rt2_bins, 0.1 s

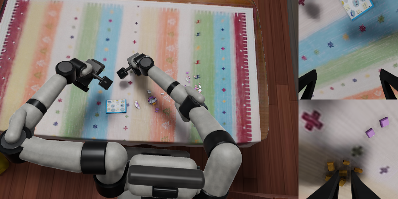R 521 122 15, 9 3 -100, 80 59 9, 16. L 388 306 184, 0 0 -100, -88 48 0, 89. Camera -4 39 1221, 29 1 -96, 5 -100 0

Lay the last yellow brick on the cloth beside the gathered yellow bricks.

0 129 128 130 128 128 128 194 128 128 128 128 128 128 0
